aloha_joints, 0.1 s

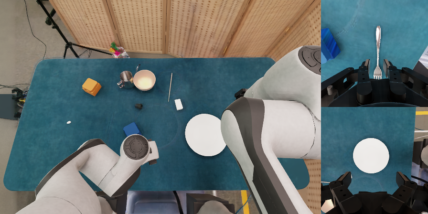R joints -1 -41 0 -152 0 112 45, 335 -256 325, 2 0 -100, -100 1 -2, 85. L joints -1 -14 -42 -174 -6 155 -7, 223 108 67, -3 19 -98, -96 -27 -2, 28. Camera 162 -20 871, 36 1 -93, 3 -100 0
[-0.009, -0.242, -0.733, -3.037, -0.103, 2.702, -0.116, 0.33, -0.011, -0.716, 0.000, -2.658, -0.004, 1.958, 0.779, 1.00]

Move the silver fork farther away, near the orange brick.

[0.066, -0.164, -0.775, -3.028, -0.019, 2.748, -0.185, 0.33, -0.011, -0.716, 0.000, -2.658, -0.004, 1.958, 0.779, 1.00]
